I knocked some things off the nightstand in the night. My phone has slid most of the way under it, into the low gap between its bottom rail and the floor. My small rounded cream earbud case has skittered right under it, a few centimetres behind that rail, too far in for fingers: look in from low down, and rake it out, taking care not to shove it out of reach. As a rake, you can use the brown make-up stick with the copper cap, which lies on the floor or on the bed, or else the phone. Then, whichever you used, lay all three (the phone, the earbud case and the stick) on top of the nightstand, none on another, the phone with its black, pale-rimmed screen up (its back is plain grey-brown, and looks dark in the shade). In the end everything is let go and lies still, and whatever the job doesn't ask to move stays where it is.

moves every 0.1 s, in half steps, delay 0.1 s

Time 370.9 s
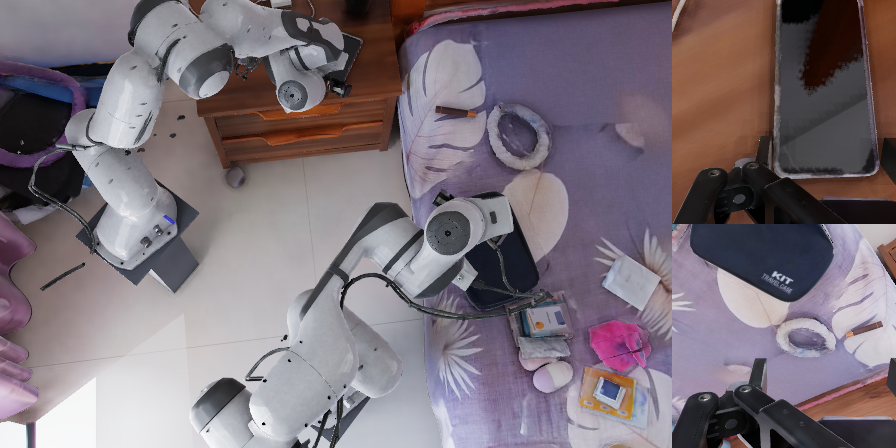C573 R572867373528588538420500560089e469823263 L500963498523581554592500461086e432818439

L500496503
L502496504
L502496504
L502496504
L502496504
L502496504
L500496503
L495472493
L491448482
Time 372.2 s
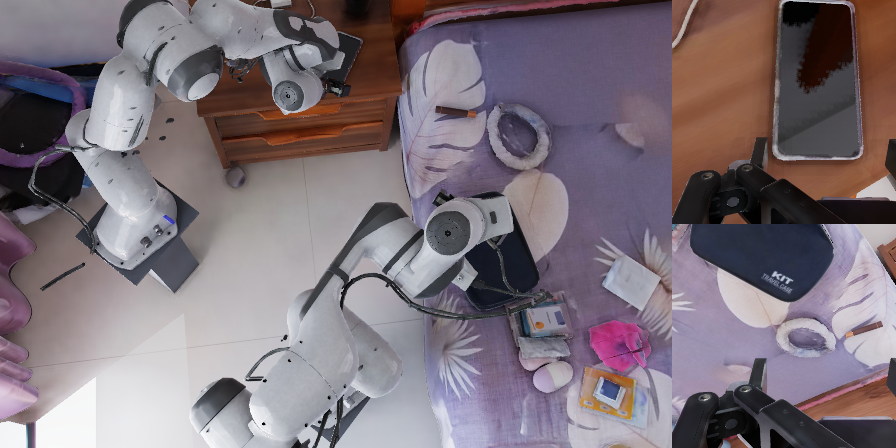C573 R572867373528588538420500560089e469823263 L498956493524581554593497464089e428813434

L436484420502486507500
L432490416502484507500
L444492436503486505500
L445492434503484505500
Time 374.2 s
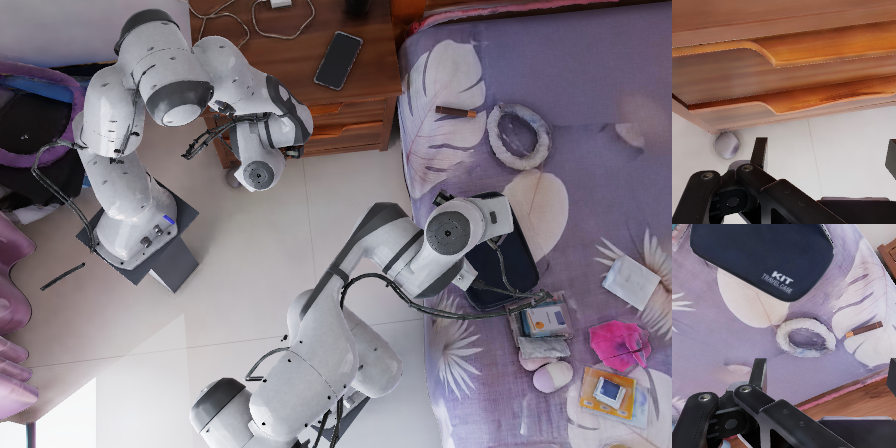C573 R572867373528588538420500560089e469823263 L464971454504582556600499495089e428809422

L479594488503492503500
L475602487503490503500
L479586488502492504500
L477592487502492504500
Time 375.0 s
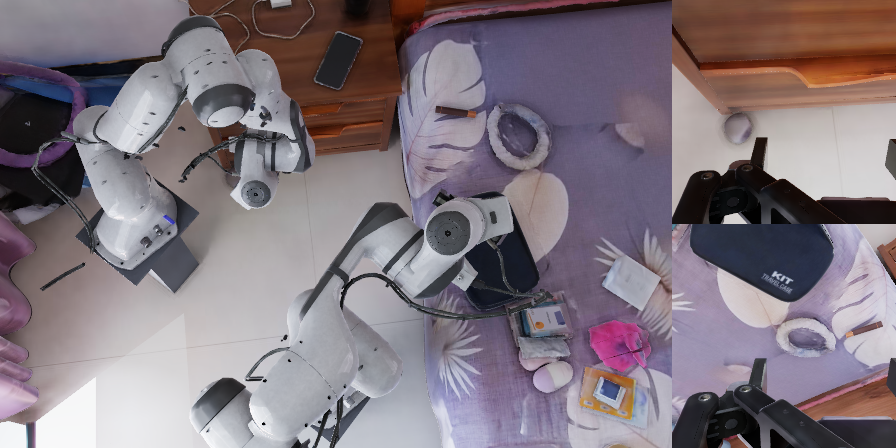C573 R572867373528588538420500560089e469823263 L456993451499582557600499504089e445826429

L472596493503494503500
L468604495503494503500
L473588496
L467592499502496504500
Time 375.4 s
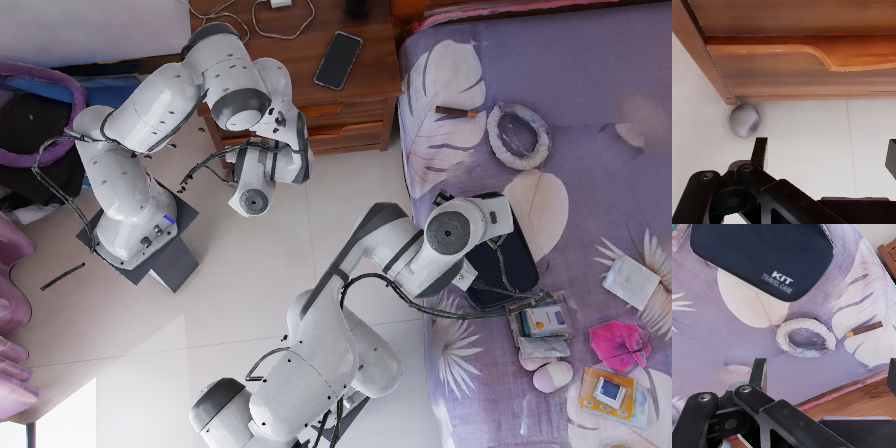C573 R572867373528588538420500560089e469823263 L451999450496582557600499508089e453837432

L465596502500496503500
L461602507502494501500
L464586509503496503500
L460590514502496504500
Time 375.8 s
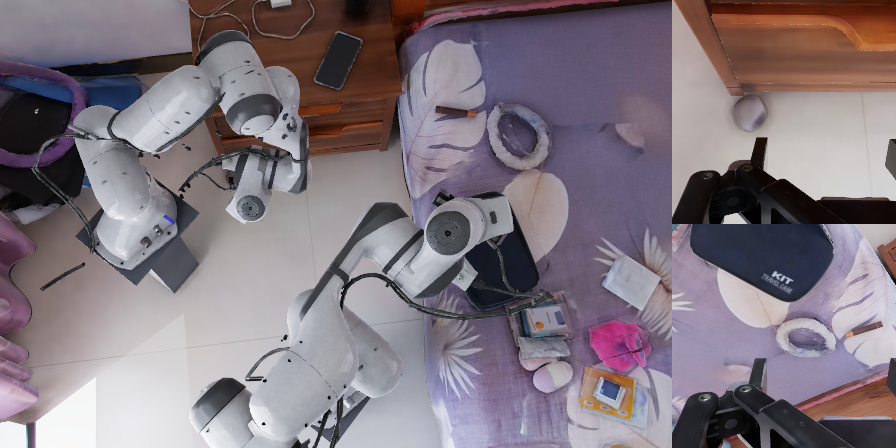C573 R572867373528588538420500560089e469823263 L448999450496583556600498510089e457847434

L458596517
L454602522502496504500
L458586520502496504500
L455590523
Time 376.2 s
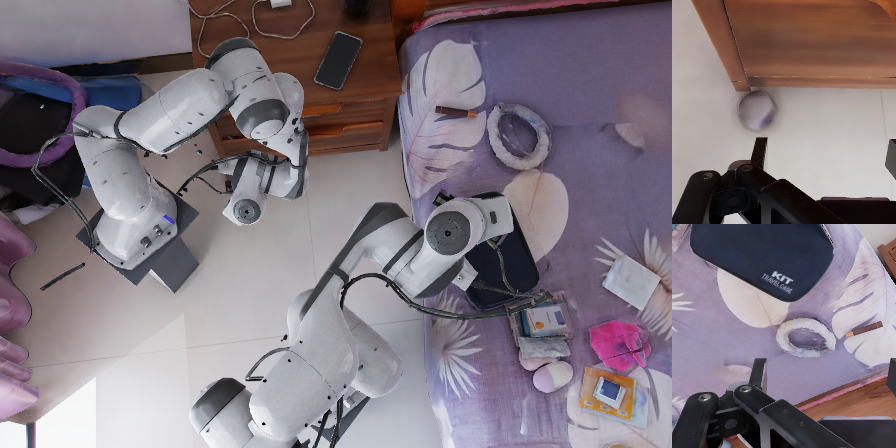C573 R572867373528588538420500560089e469823263 L444999451495582556599498511089e459858437

L456592526
L453600532
L459584525
L454588527
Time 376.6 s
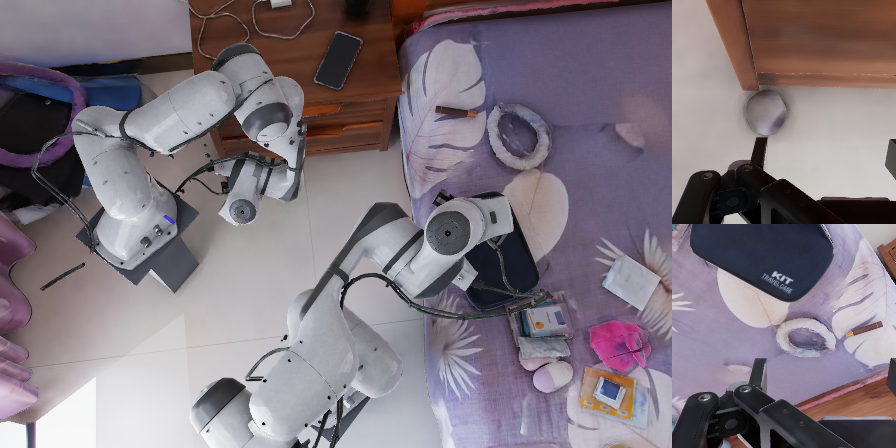C573 R572867373528588538420500560089e469823263 L440999455494583556599499512089e460869440

L453590529
L452594530
L456582526
L458578523
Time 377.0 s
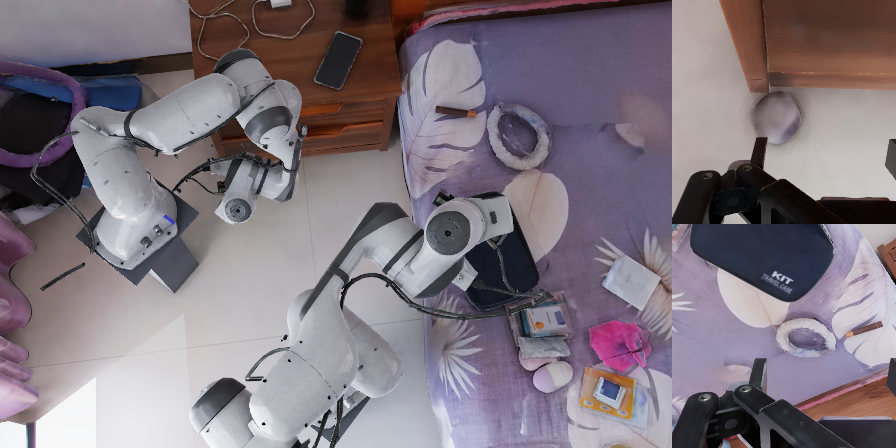C573 R572867373528588538420500560089e469823263 L434999459494583556599499512089e459881443

L464570519
L468562517
L469556516
L469548513
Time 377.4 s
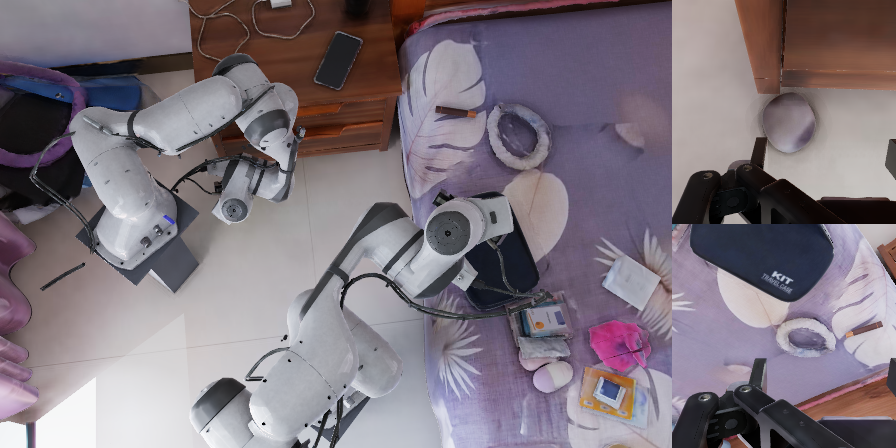C573 R572867373528588538420500560089e469823263 L432999462494582556599499512089e457888445

L471542510
L472538508
L474534507
L474534507
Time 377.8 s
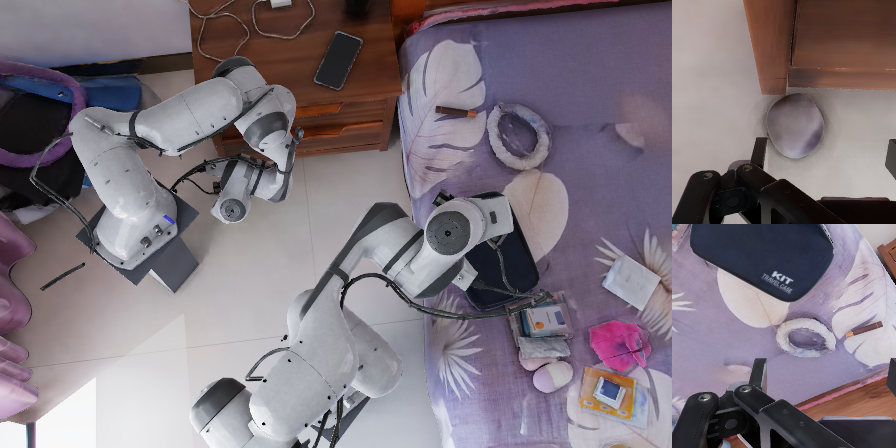C573 R572867373528588538420500560089e469823263 L430999463494582557599499512089e456892445

L472534508
L474528507
L476524504
L479518501
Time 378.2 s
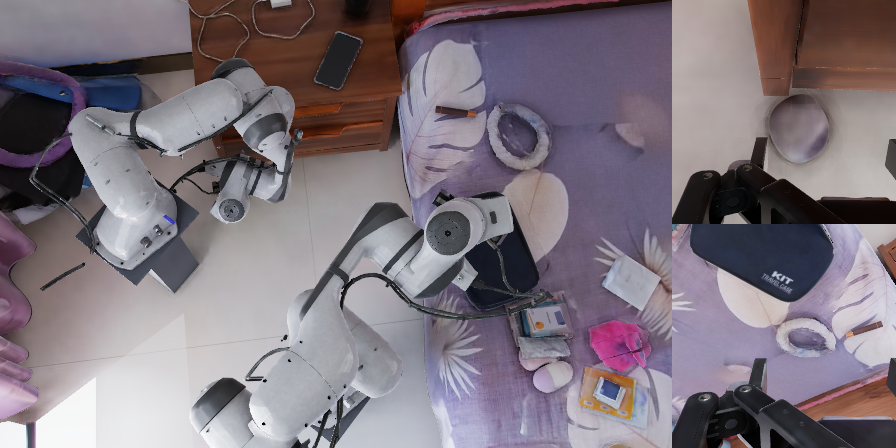C573 R572867373528588538420500560089e469823263 L429999464494582557599499512089e455894446

L480516499
L480514499
L480514499
L482514500
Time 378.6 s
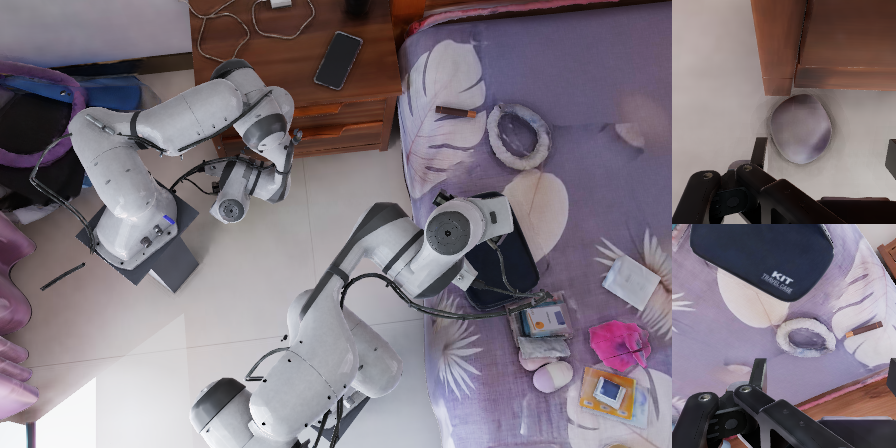C573 R572867373528588538420500560089e469823263 L429999464494582557599499512089e455895446

L487510500
L494506501
hold
hold
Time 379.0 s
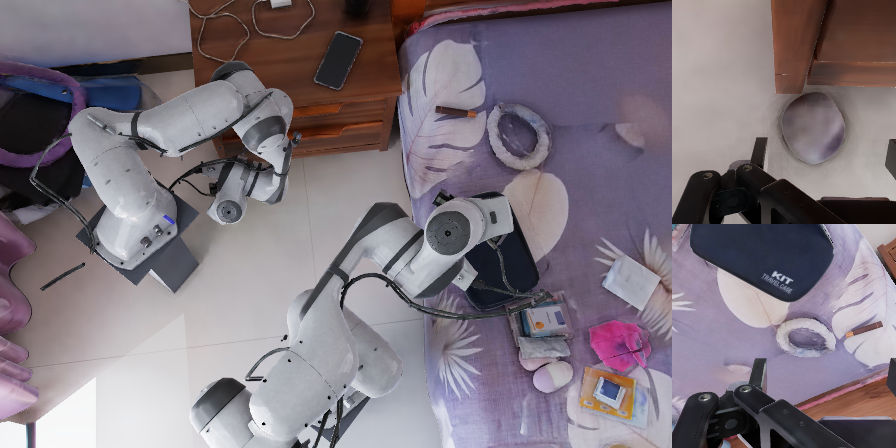C573 R572867373528588538420500560089e469823263 L427999464493582557599500512089e454897446

L502496501
L500496500
L500496500
L500496500
L500496500
L500496500
L500496500
L500496500
L494514513
L490532525
L487544531
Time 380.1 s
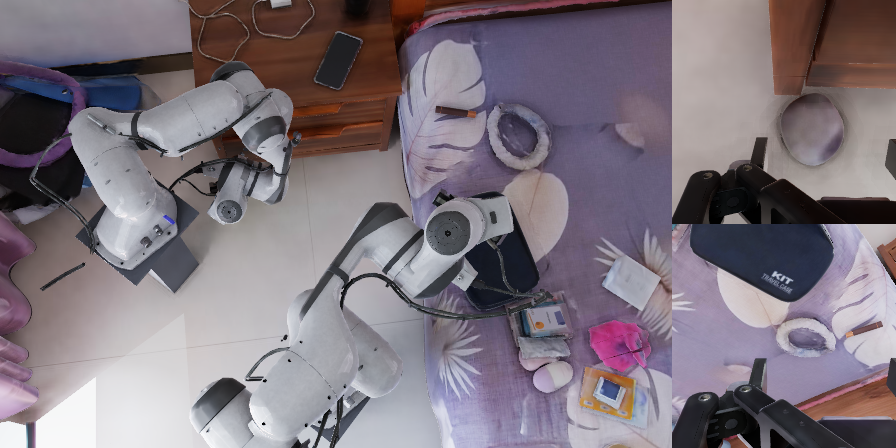C573 R572867373528588538420500560089e469823263 L427999466493582557599499512089e454898446

L486554530
L488554521
L492552516
L496542507e473534517
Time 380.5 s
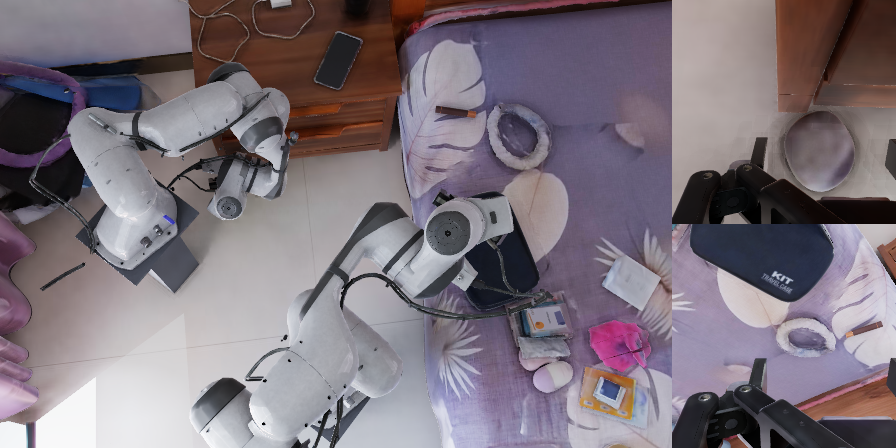C573 R572867373528588538420500560089e469823263 L425999470492581558599500513089e452901447

L500532503e480526515
L501522498
L504518495
L504516493
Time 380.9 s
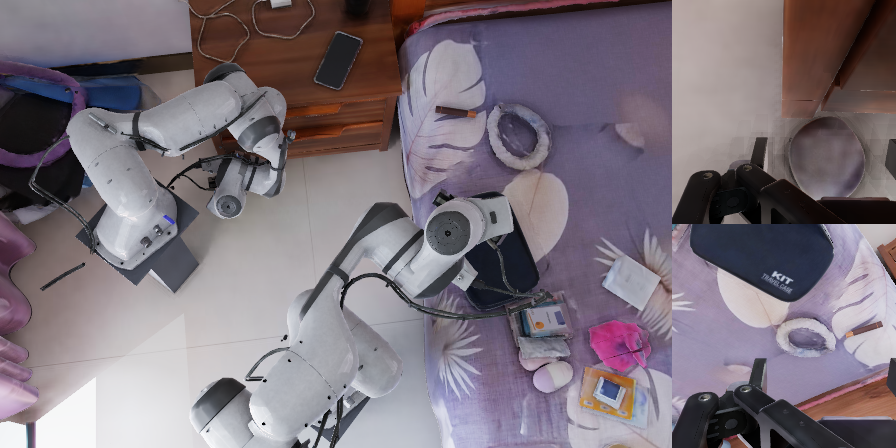C573 R572867373528588538420500560089e469823263 L424999472492581558599500513089e450904448

L505516491
L502514491497502500460
L501510496497500500460
L498506499500500500460
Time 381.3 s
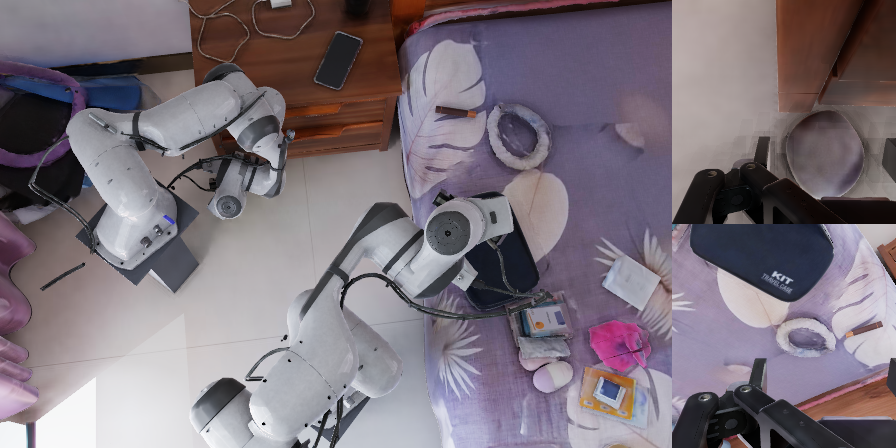C573 R572867373528588538420500560089e469823263 L425999471493582557599500512080e449905449

L500502500500500500460
L500500500500500500460
L500498500500500500460
L500498500500500500460
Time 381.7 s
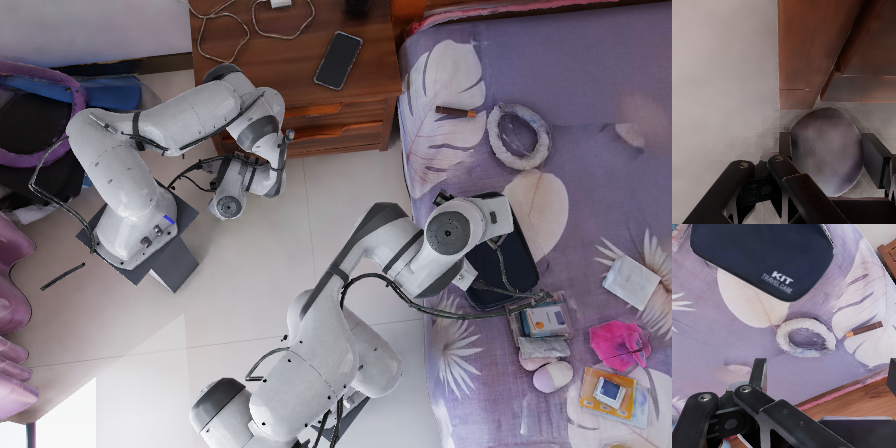C573 R572867373528588538420500560089e469823263 L425999470493582557599500512057e449906449

L500498500500500500460
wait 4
L506484474
L513472449
L512470448
L516448446
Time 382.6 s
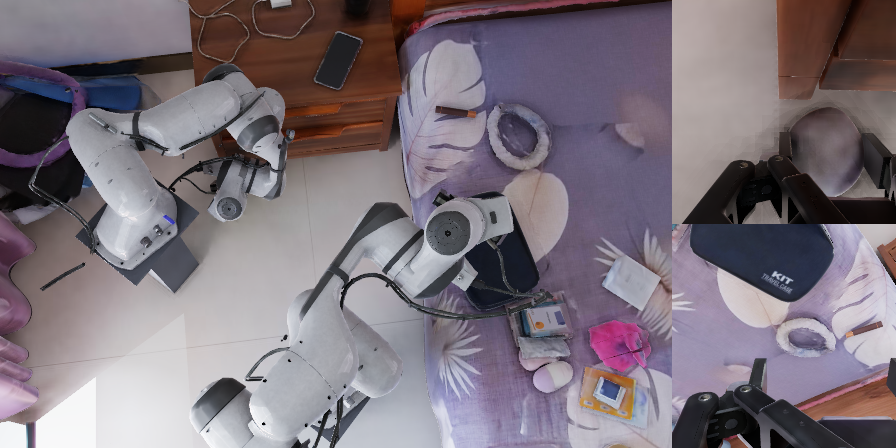C573 R572867373528588538420500560089e469823263 L426999465493583555599500512057e450904448

L516426451
L513418462507498501490
L515400476507498501490
L513386487509498502490
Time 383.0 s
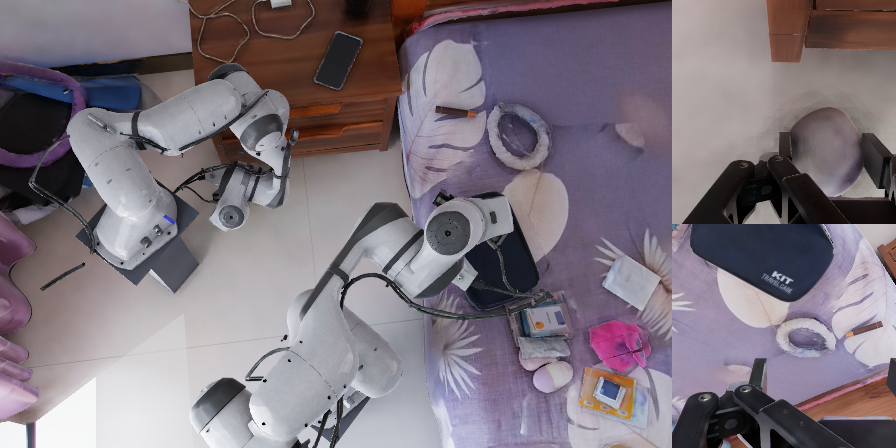C573 R572867373528588538420500560089e469823263 L428999458494584554599500512057e452900447

L511372496510498500490
L507390501510498500490
L507386501508498499490
L506382499508496499490
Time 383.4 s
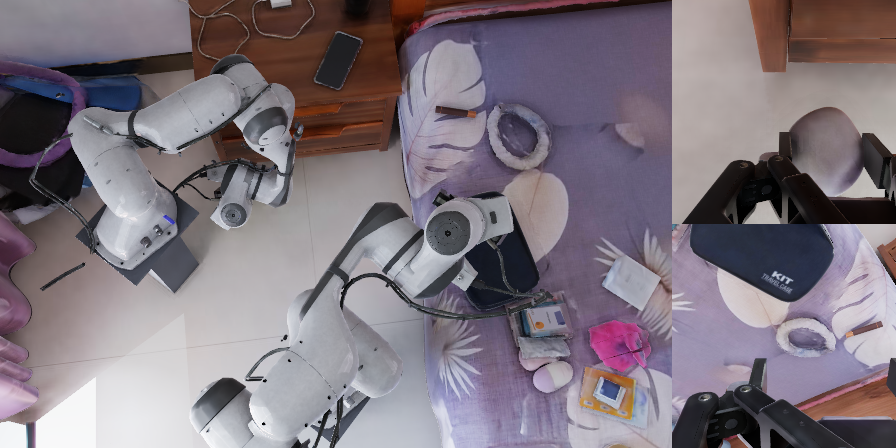C573 R572867373528588538420500560089e469823263 L431999457494584554599501511057e456889446

L507374498508496499490
L506392499508496499490
L507388498508496499490
L507384498508498499490
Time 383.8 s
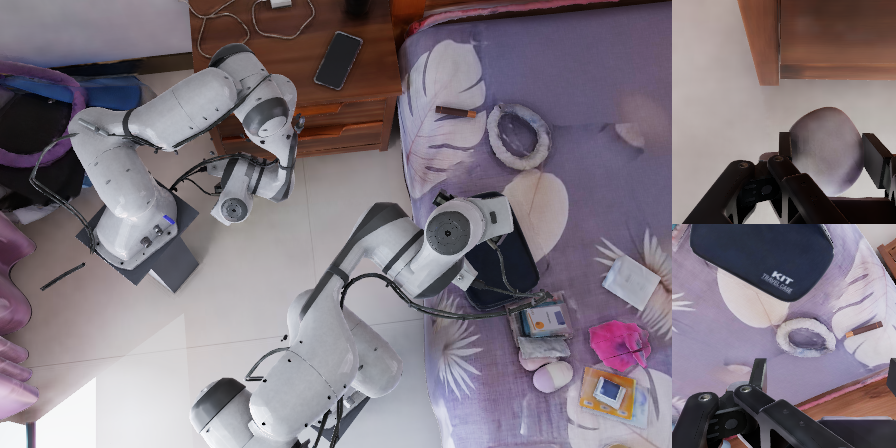C573 R572867373528588538420500560089e469823263 L433999456494584554599500511057e457877446

L507376495507498501490
L505394497507498501490
R500512518497506503500 L505390497507500501490
R504524537498514506500 L505386497506500502490
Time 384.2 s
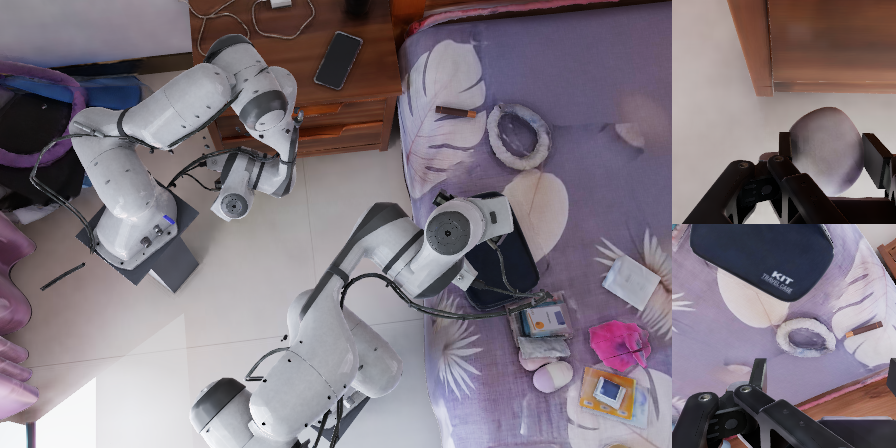C573 R572867373528588538420500560089e469822264 L436999456495583555599499511057e457863444

R504536555496520507500 L504378495505502504490
R507532552498518509500 L503394497
R508540563497520510500 L503388500
R511544571497526513500 L502384501506502502490
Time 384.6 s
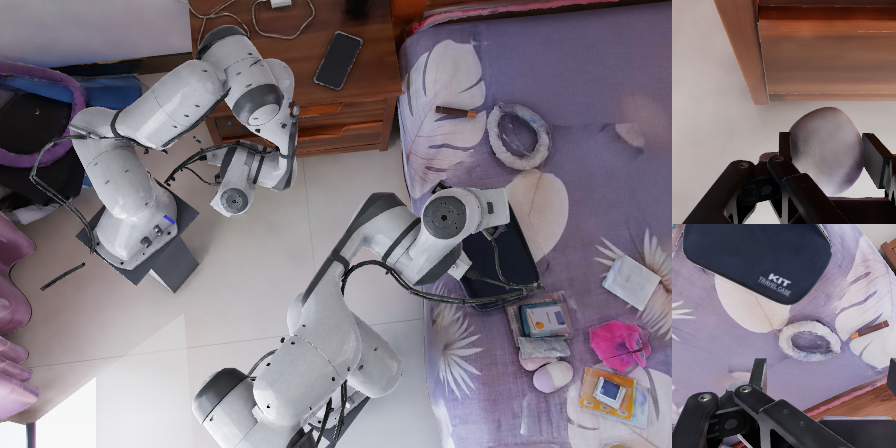C573 R572871378529589535424499565089e471817268 L437999456495583555600500510057e455853442

R513548583496530515500 L502376501506504502490
R513540570496524512500 L499394502504504501490
R516542572494526513500 L497390503504504501490
R518544576496528515500 L496386505504506501490
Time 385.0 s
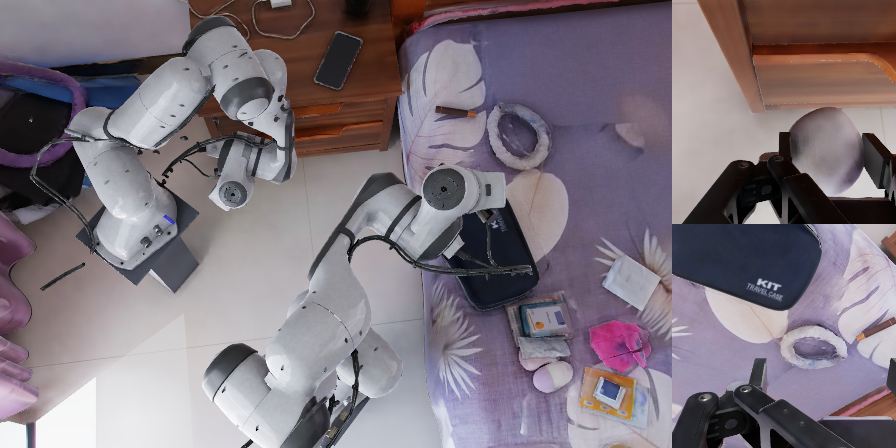C573 R572878389528592529433497574089e477808279 L439999456497583555600500506057e450839439

R516548585497532516500 L495378506506506502490
R514540571497526513500 L496394505507504501490
R513542575497526513500 L496390505506504499490
R514544578497528513500 L496386505506506499490
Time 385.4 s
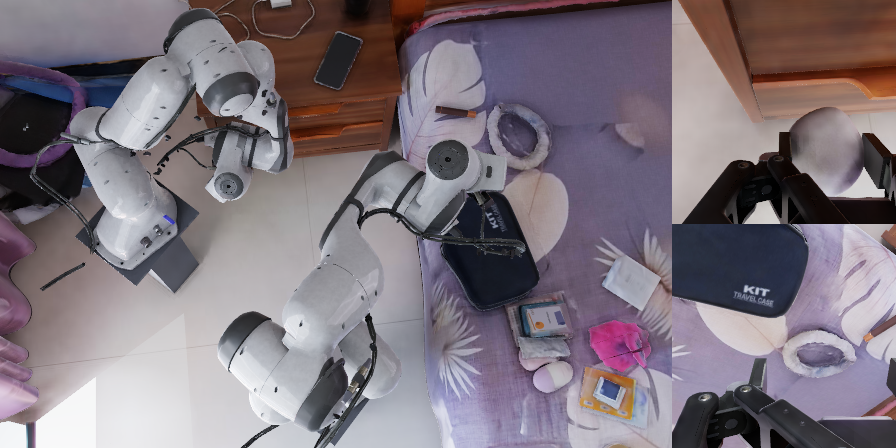C573 R573884397526594524442495581089e483802290 L440996457498583556600500503057e444828435

R514548587496532515500 L495378506506508499490
R511540571497526513500 L495396503506506499490
R513544575497526513500 L496392502504506498490
R516546578497528513500 L496388502504506498490
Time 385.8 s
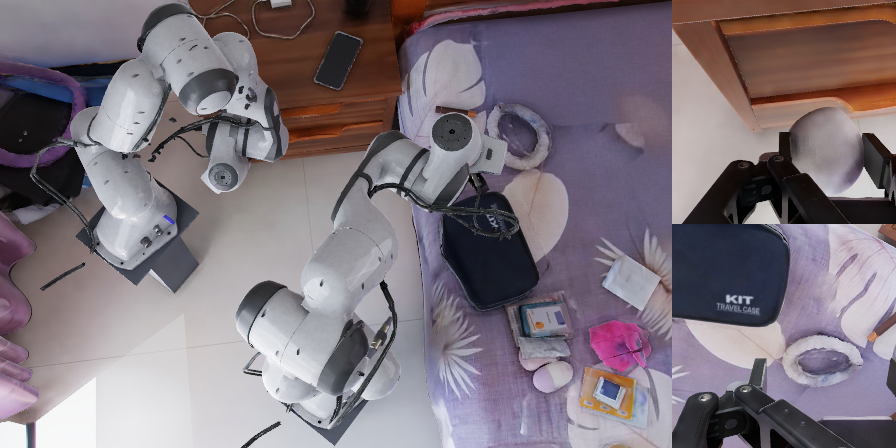C573 R574891408522596518454494588089e492797303 L440982459501583556600500497057e433815430

R516550585497532513500 L496382502503506500490
R514542571497524510500 L496398502
R517544574495526509500 L496396502503506497490
R520546576494528511500 L495394503503506497490
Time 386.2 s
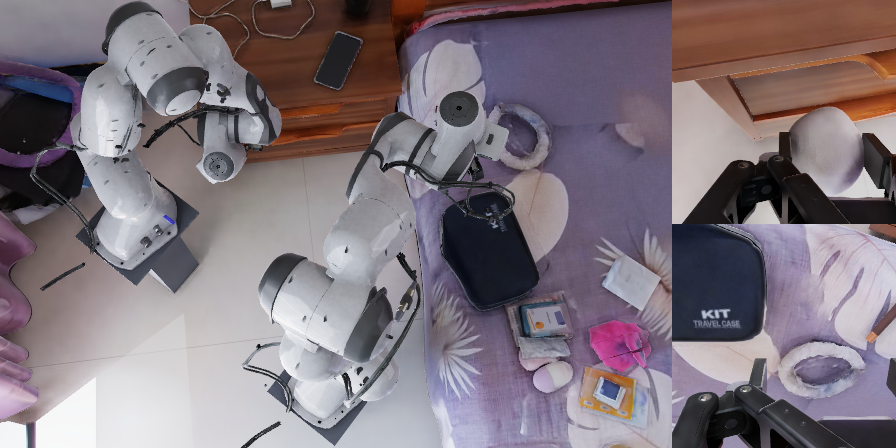C573 R574897418518597515466492594089e501796314 L441970461503583556600501492057e419805424

R520550583493530512500 L495388506503508497490
R515542567492524509500 L493406505503504497490
R514546568491526511500 L491418524
R514546568491528511500 L489432542501500496490
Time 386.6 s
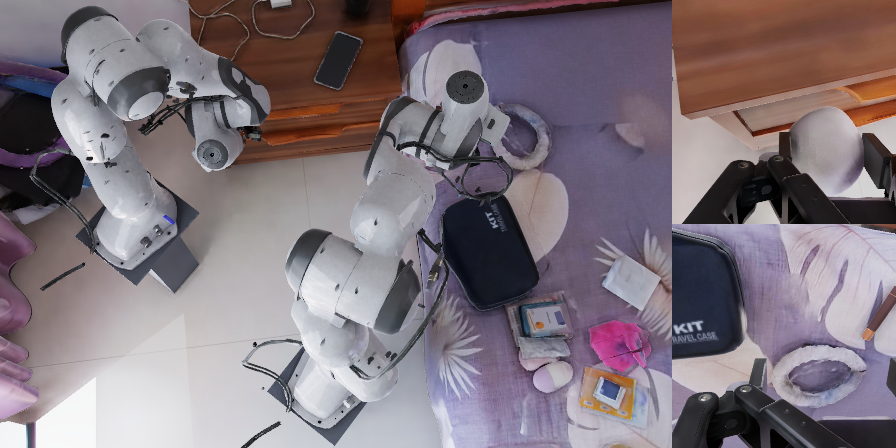C573 R576904429515598512477492597089e512797324 L442958464506582557599501487057e405799418

R515550577490530512500 L486440558501500496490
R512540561491524511500 L488454547
R512544567491526511500 L493470559
R510546570490528512500 L498486568
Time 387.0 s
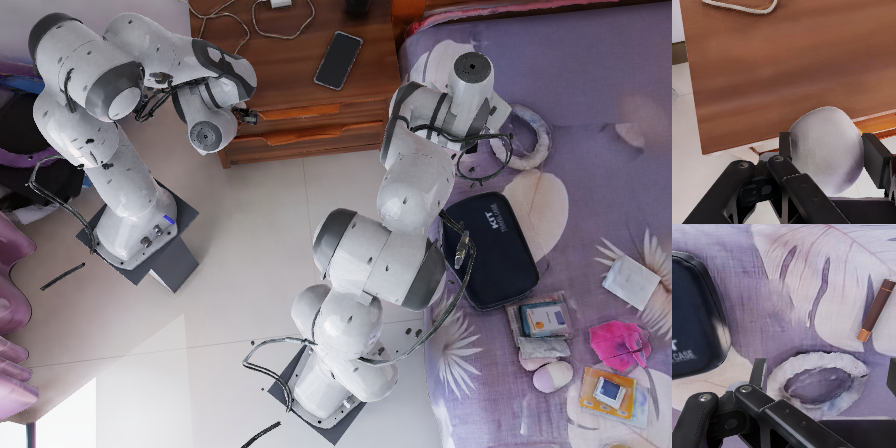C573 R577909437511599508489493599089e521800333 L440952471507582557599501487057e396797416

R508550579490530512500 L501496584
R507540565491524511500 L501504568
R509548564490522510495 L501514565
R512554564491522508495 L502520561
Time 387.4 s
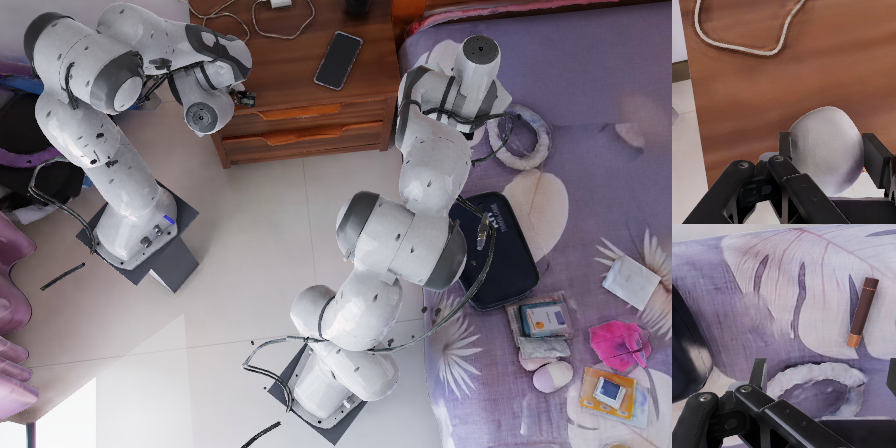C573 R577916447505600505501494600089e531805342 L439949482508581558599500485057e396797419

R513562570491524508495 L502522567
R511552556491520505500 L504522552
R512560551492516504487 L506530536497496497490
R512568549490512502487 L508536522497496497490
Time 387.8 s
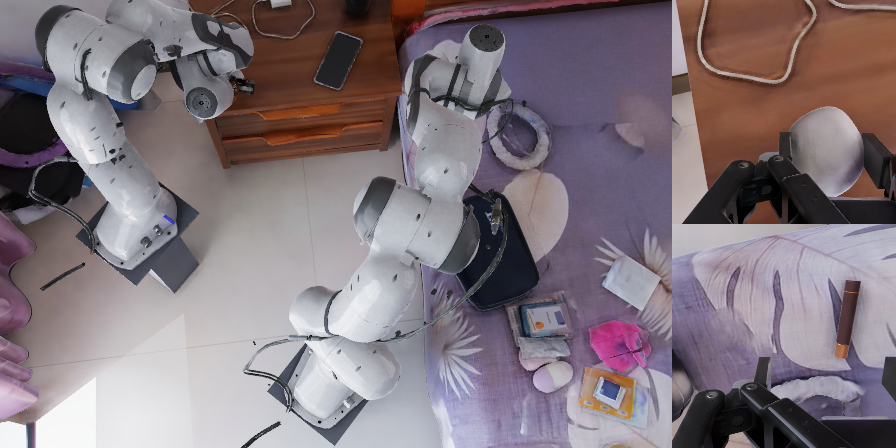C573 R578924456501600504510496599082e537813351 L438951491508581558599502484057e401799424

R513572547492510501490 L510540513498496496490
R510562539492510501500 L511536509497494495490
R510558532493508499484 L513534506497494495490
R511550527494506498484 L515530504499494494490
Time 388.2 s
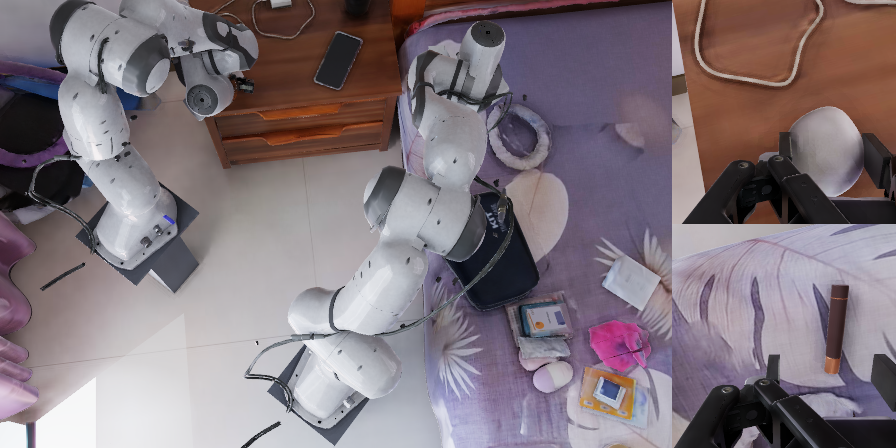C573 R579935463498600502514498599070e542821358 L437956494507582557599502484057e406801428

R511544522495504496484 L514526501499494494490
R509538520495504496495 L514522501499494494490
R509532518497504495500 L513518503502494494490
R509526515497504495500 L512514504502496494490
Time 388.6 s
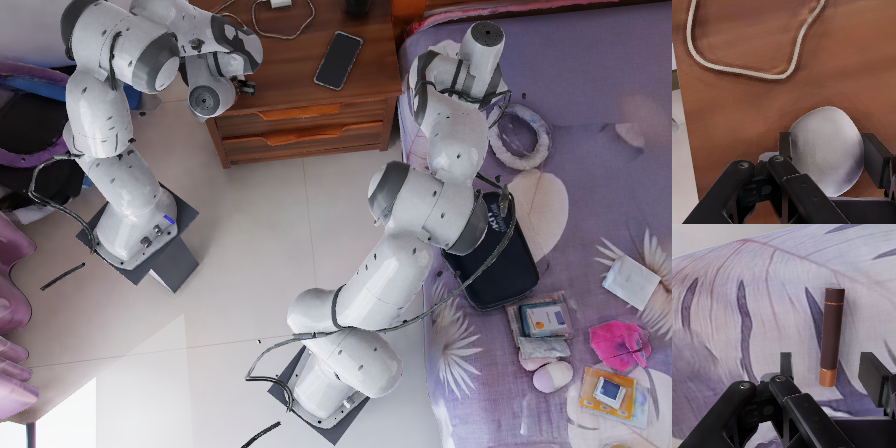C573 R579940465498600501515499599054e544825362 L438959493507583556599502484057e409803431

R509522515497502495500 L512512504502496494490
R508522512 L512512504502494494490
R508522512 L512510504502494494490
R508522512498504496500 L512510504502494494490
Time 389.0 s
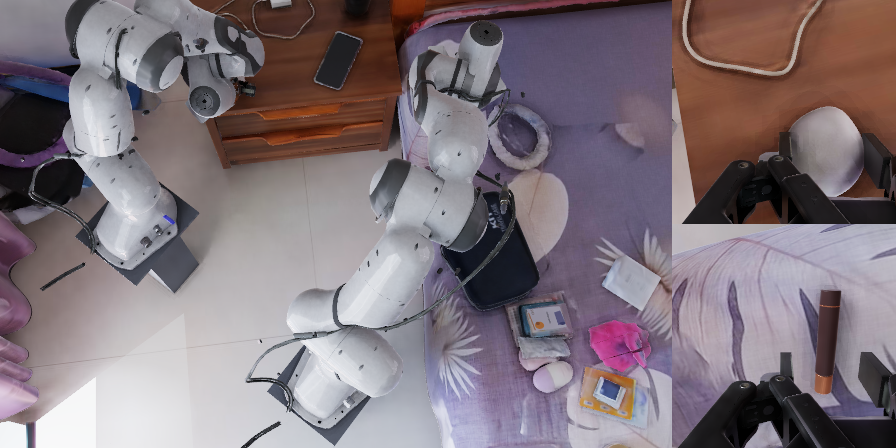C573 R579943467498600501514500599054e544828364 L438961493507583555599502484057e410804432

R508518509498504496500 L512508504504494495490
R508512506499504494500 L512506504504494495490
R508508506499504494500 L510504503504494495490
R506504505499502494500 L510502503504494493490
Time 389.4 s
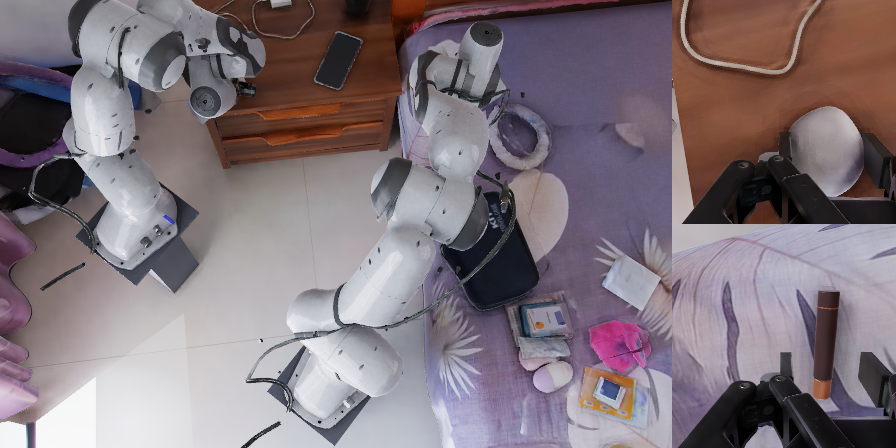C573 R580945468497600501515500599054e545829365 L438962493507583555599503484057e411804432

R507502504499502494500 L510502503504494493490
R506504502499502494500 L512502504504494493490
R504504501 L509502502504496495490
R502504501 L507502501
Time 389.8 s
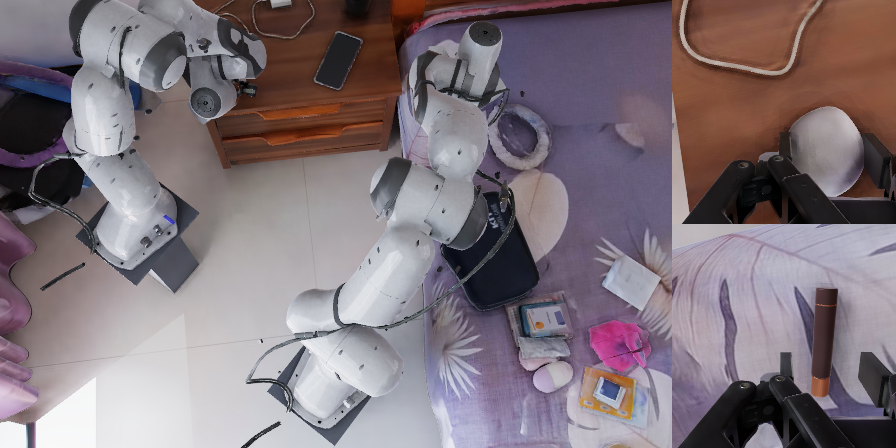C573 R580945468499600500515500599054e545829365 L439962494508582557599501486057e412804433

L504502501
hold
hold
hold
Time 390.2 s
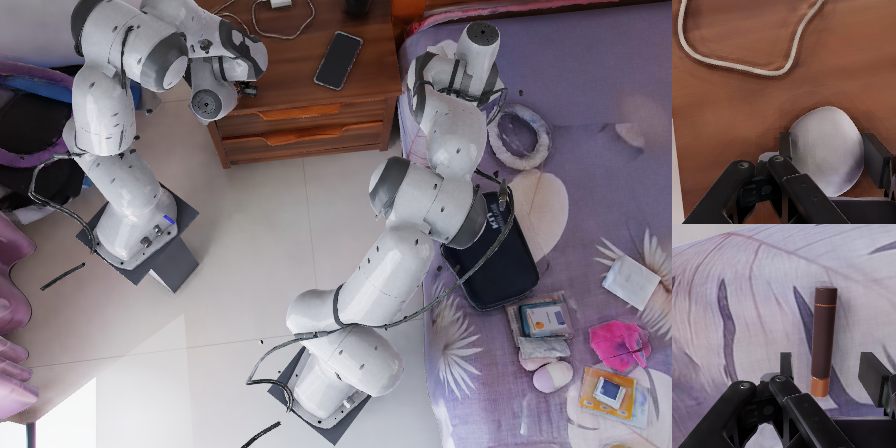C573 R580946468500600500516500599054e544830366 L439962494508582557599500487057e412805433

hold
hold
hold
hold
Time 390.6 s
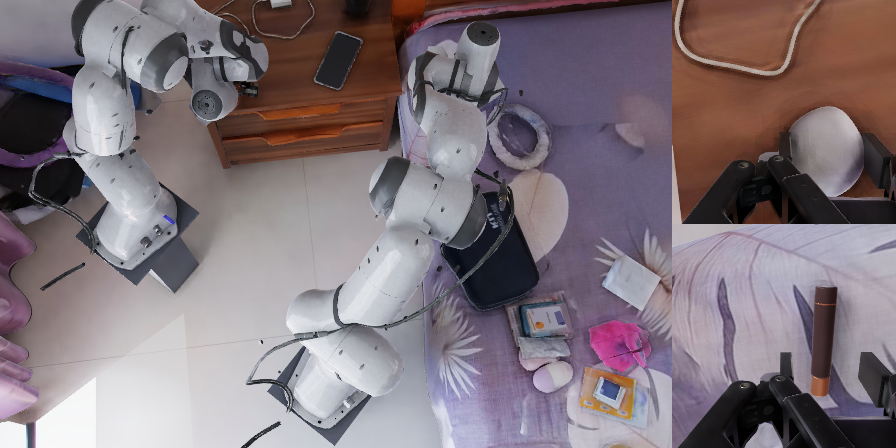C573 R580946468500600500516500599054e545830366 L440962494508582557599500486057e412805433

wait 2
R500518503
R503536505
R504550508
R505558509
R504552511
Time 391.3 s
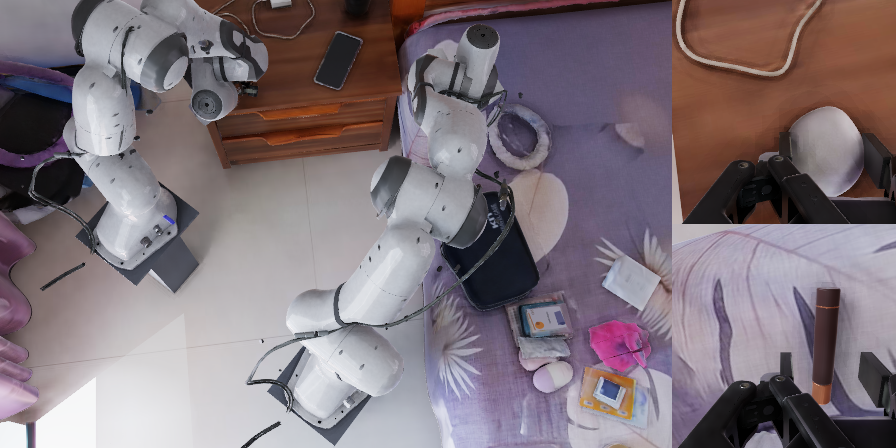C573 R581950469500600500516500599054e545832367 L439962494508582557599500486057e412805433

R502542510
R504532508
R503526505
R503516505
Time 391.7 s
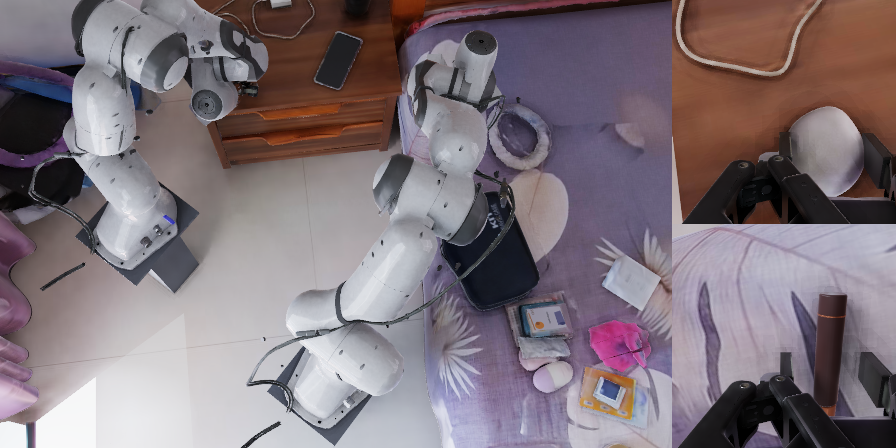C573 R581957470499600500515500599054e546836369 L439962494508582557599500486057e412805433

R503508503
R502508501
R502508501
R502508501
R500508500
R500508500498498499460 L498500499499500502532
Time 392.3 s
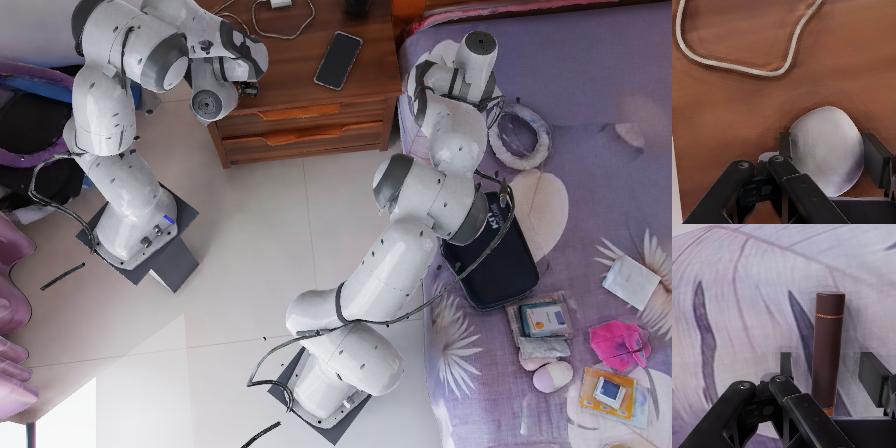C573 R581957470500600501515499599054e546836370 L439962494508582557599500486057e412805433

R500508500497500500460 L498500499499500502532
R500510497497500500460 L500500497499500502532
R499512492496500502460 L500500497499500502524
R497514487496500502469 L500500497497500500514
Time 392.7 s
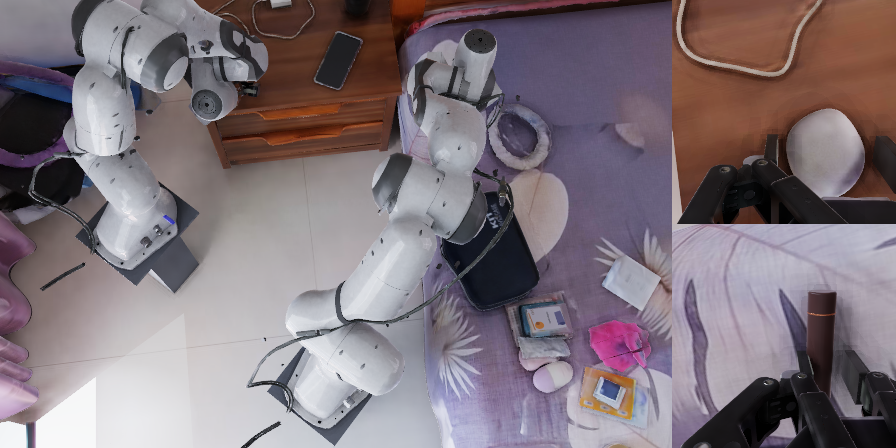C573 R581957472501600502515498599025e546837370 L439962494508582557599500486079e413805433

R496514486496500502480 L500500497497500500505
R496514486496500502481
R496514486496500502481
R496514486496500502481
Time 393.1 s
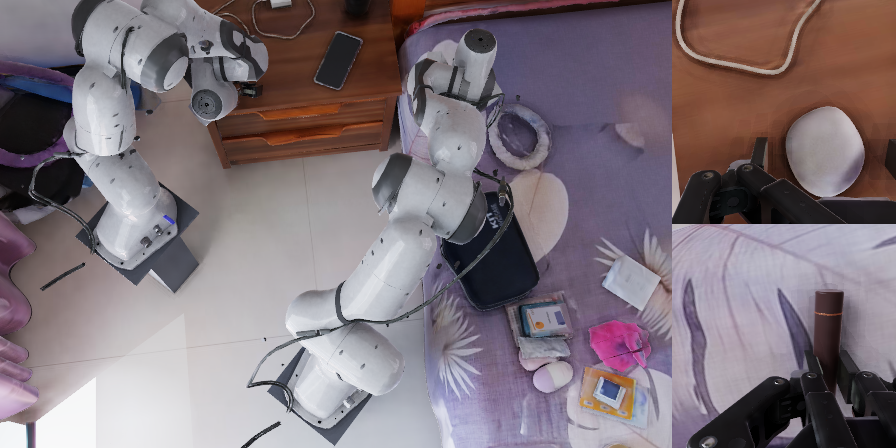C573 R582957472501600502515498599019e546837370 L439962493508582557599500486088e413805433

R496514486
R496514486
R496514486
R496514486
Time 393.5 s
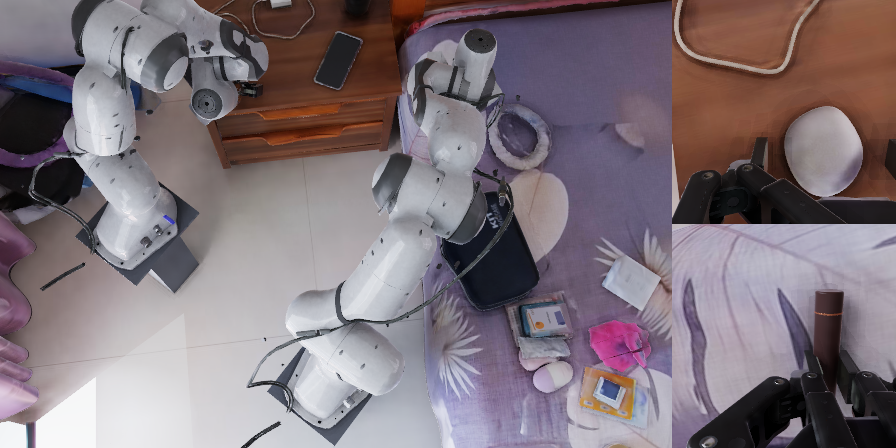C573 R582957472501600502515498599019e546837370 L440962494508582556599500486088e412804432

R490478487 L498466496
R486442489 L499432492
R463406495496492502490 L477394487
R439370505496486502490 L456368482
R416378514499476502490 L428378477505500494500
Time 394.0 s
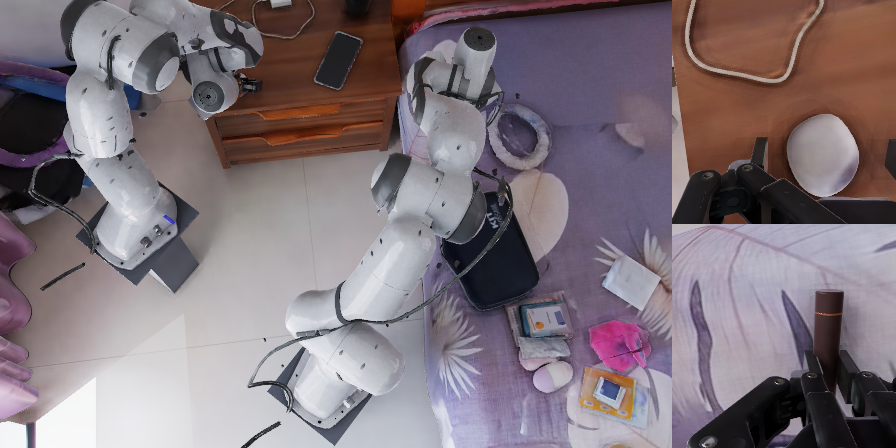C573 R580954472501600500514500599019e545836370 L438956494506583555599502486088e406802429

R402402516499468502490 L411398476505500494500
R397434512500464503490 L401422476507500495500
R423458499499470502490 L427448476
R429468496499470502490 L430456479
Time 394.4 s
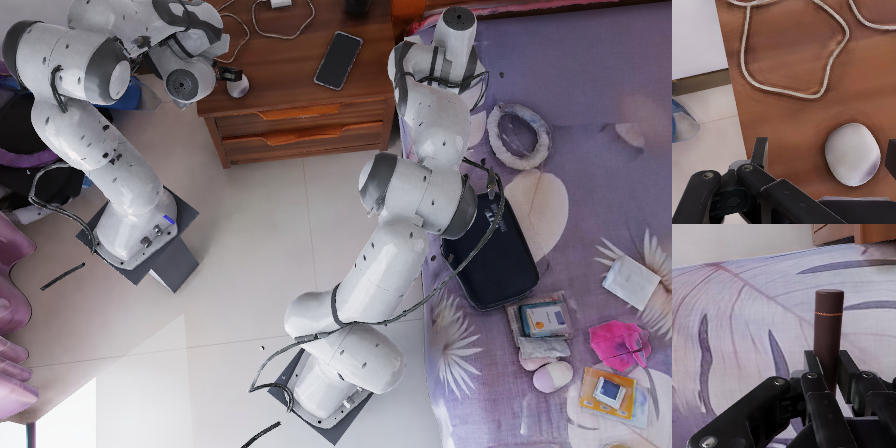C573 R567944477501600500502500600019e540831370 L427942494507583555599501487088e387796417

R427468497499466502490 L429458483
R418466503500462500490 L416456486
R435464501500468500490 L432464488
R431464503500468500490 L429460489
